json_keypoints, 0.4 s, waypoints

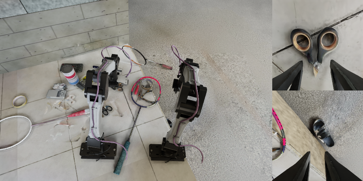R 339 -275 99, -1 0 -100, -24 -97 0, 23. L 426 137 25, 0 0 -100, -100 5 0, 45. Camera -176 -6 970, 51 0 -86, 2 -100 2
{"right": {"points": [340.0, -275.2, 218.5, 344.0, -253.7, 98.5, 333.3, -295.9, 98.5]}, "left": {"points": [426.2, 136.8, 145.0, 393.6, 138.7, 25.0, 458.9, 135.7, 25.0]}}

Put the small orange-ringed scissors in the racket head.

{"right": {"points": [339.6, -275.1, 218.5, 343.3, -254.1, 98.5, 332.7, -295.8, 98.6]}, "left": {"points": [428.1, 135.9, 131.6, 393.9, 137.9, 12.0, 460.1, 135.1, 11.3]}}
